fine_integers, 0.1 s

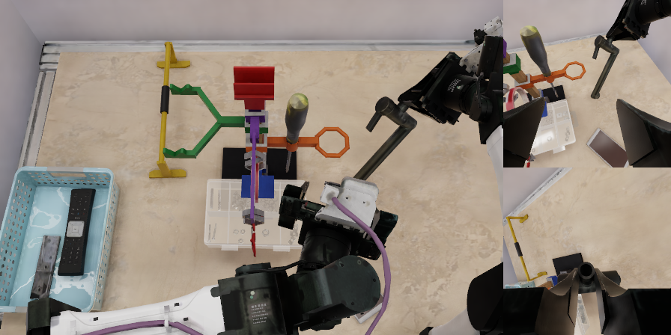R 450 -280 246, 68 26 -69, -26 -79 -56, 19. L 220 -111 355, 94 -29 -18, -30 -95 1, 88. Camera -7 1 983, 40 2 -92, 0 -100 -2
45036,-27966,24649,-24468,6293,-8859,1920,22021,-11051,35548,22457,-3329,18700,8831

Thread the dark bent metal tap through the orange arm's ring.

42279,-25072,38916,-21397,4030,-11340,40,22195,-11355,34182,22624,-3133,18930,8858
